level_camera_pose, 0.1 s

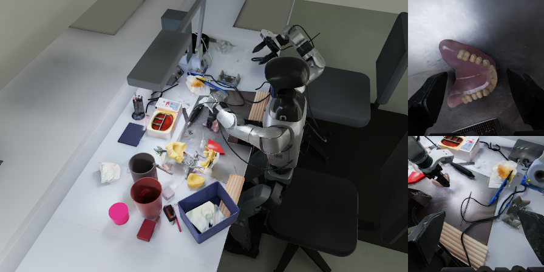R 237 892 1233, -78 60 -18, -20 4 98, 82. L 42 1109 1035, -15 98 13, 65 0 76, 65. Camera 1125, 0 76 65, 100 0 0
R559723558422560482480504598082 L510777509485598513565500576065

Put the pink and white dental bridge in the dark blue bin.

L510779508485598512565501576066
